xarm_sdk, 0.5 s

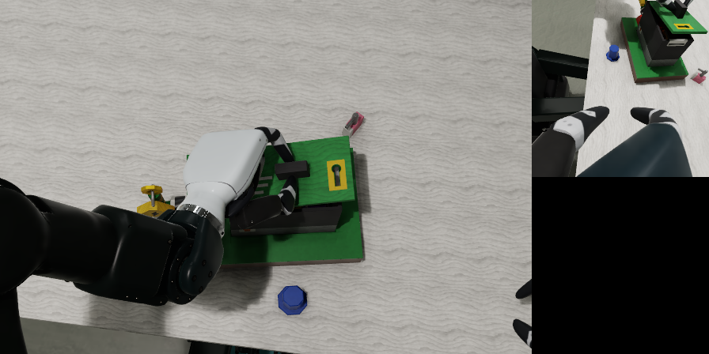R 355 -259 226, 11 72 -68, 99 1 17, 21, tips -7 72 199, 0 111 197, -12 80 139, -35 88 135, -57 99 133. L 495 7 181, 14 -71 -69, 98 19 1, 14, tips -15 91 187, -7 158 172, 5 111 123, 28 117 119, 51 127 115. Camera 196 -3 1006, 33 5 -94, 14 -99 0
right.set_servo_cartesian([354.8, -258.8, 226.2, 166.0, -45.3, 100.4])
right.set_gripper_position(190)
right.move_thumb(-6.9, 71.7, 199.4)
right.move_index(0.0, 111.3, 196.5)
right.move_middle(-12.1, 80.1, 138.5)
right.move_ring(-34.9, 88.4, 134.6)
right.move_little(-57.3, 99.3, 133.4)
left.set_servo_cartesian([495.4, 7.5, 181.3, 178.9, 46.4, 99.9])
left.set_gripper_position(120)
left.move_thumb(-14.5, 91.4, 186.8)
left.move_index(-6.9, 158.3, 172.2)
left.move_middle(4.9, 111.1, 123.3)
left.move_ring(28.0, 117.3, 118.8)
left.move_little(51.3, 127.2, 115.1)

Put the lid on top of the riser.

right.set_servo_cartesian([355.0, -258.8, 226.4, 165.9, -45.3, 100.4])
right.set_gripper_position(242)
right.move_thumb(-7.0, 72.4, 199.2)
right.move_index(0.0, 110.4, 196.2)
left.set_servo_cartesian([493.4, 20.7, 171.8, 179.3, 42.9, 100.5])
left.set_gripper_position(0)
left.move_thumb(-14.5, 91.3, 186.7)
left.move_index(-6.9, 157.8, 172.1)
